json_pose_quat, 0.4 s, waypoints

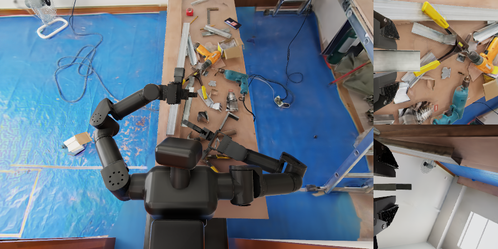R 395 -7 132, 56 83 -8, -28 28 92, 31. L 545 -27 192, 54 -32 -78, -26 -94 20, 36. Camera -161 -41 1182, 46 2 -89, 1 -100 -2
{"right": {"position": [0.395, -0.007, 0.132], "rotation": [0.324, 0.071, 0.731, 0.597], "gripper": 0.031}, "left": {"position": [0.545, -0.027, 0.192], "rotation": [0.138, 0.940, -0.093, 0.299], "gripper": 0.036}}

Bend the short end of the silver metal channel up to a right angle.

{"right": {"position": [0.402, 0.007, 0.130], "rotation": [0.323, 0.076, 0.731, 0.596], "gripper": 0.026}, "left": {"gripper": 0.000}}
